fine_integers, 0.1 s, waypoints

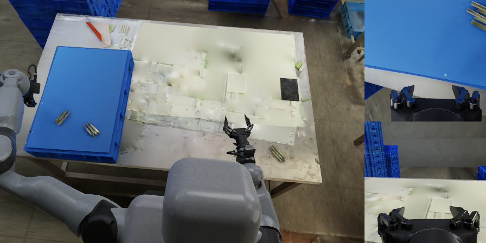R 537 -201 143, 96 16 -24, 17 -99 0, 89. L 543 726 171, 35 23 -91, -93 -4 -37, 77. Camera -34 6 1282, 42 3 -91, 9 -100 1
53717,-20111,14320,-23831,-1985,-18669,8940,54299,72588,17101,-20042,18410,-1455,7660

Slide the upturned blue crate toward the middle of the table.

53717,-20111,14320,-23831,-1985,-18669,8940,54991,75674,15523,-19315,18854,-128,7244
